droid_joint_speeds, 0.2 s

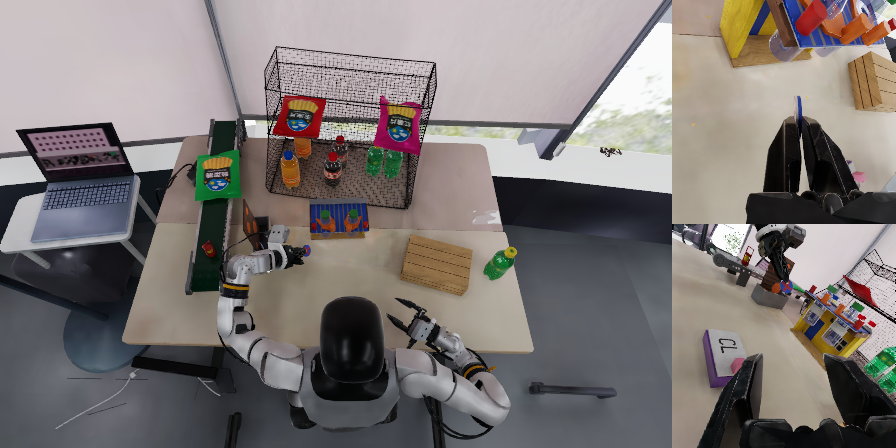R joints 29 -65 9 -10 15 -54 17, 185 -135 126, 59 80 -8, 72 -48 51, 45. L joints -44 52 -5 8 -100 74 15, 353 119 134, 52 -61 -61, -32 -79 52, 3. Camera -146 44 1126, 51 -2 -86, -1 -100 2

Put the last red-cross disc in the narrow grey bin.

[-0.02, 0.01, 0.01, 0.01, 0.00, 0.00, 0.00, 0.44, 0.03, 0.08, 0.10, -0.03, -0.24, -0.17, 0.69, 1.00]
